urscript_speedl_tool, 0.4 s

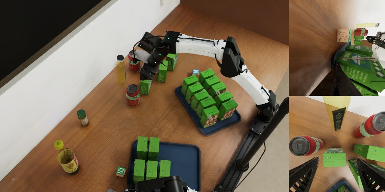R 5 966 824, -38 91 15, 31 -3 95, 86. L -42 1082 326, 6 46 89, 5 -89 45, 0. Camera 1101, 0 82 58, 100 0 0

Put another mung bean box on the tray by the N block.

speedl(in_tool([0.001, -0.002, 0.000, 0.00, 0.00, 0.00]), a=5) # right
rq_move(39) # right
speedl(in_tool([0.000, 0.000, 0.000, 0.00, 0.00, 0.00]), a=5) # left
rq_move(255) # left
